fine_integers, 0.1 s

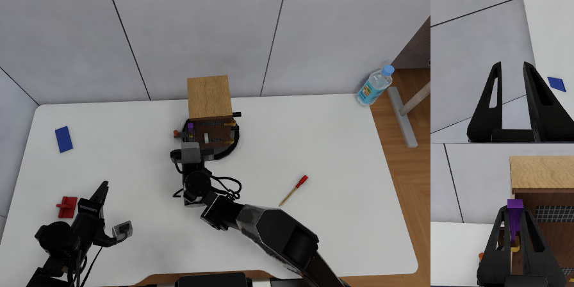R 429 39 207, 100 4 8, 4 -100 -1, 13. L 289 258 178, 93 -21 -30, -23 28 -93, 23. Camera 72 -12 879, 42 -1 -91, -5 -100 -1
42864,3913,20698,-21024,-381,-22879,1287,28905,25819,17846,-10814,17044,-10529,2282

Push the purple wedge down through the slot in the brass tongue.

42982,3929,20027,-21119,-458,-22860,0,28923,25816,17819,-10803,17054,-10521,2298
